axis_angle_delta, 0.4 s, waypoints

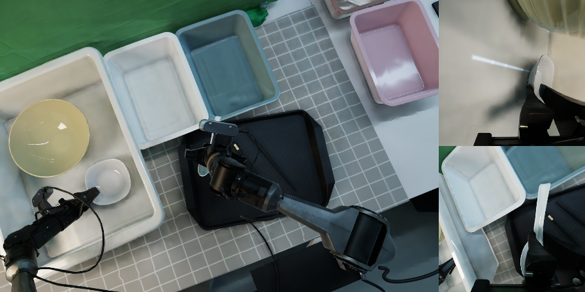R 362 -34 145, 42 1 -91, -41 -89 -20, 18. L 378 324 41, 41 -59 -70, 13 -72 68, 22. Camera 217 0 982, 17 -7 -98, -34 -94 0

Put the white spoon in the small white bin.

right position: 14.4 5.8 0.2; rotation: -0.04 -0.47 0.88 26.4; gripper: 0.0
left position: -1.0 -0.2 11.7; rotation: 0.08 -1.00 -0.02 19.2; gripper: 2.3
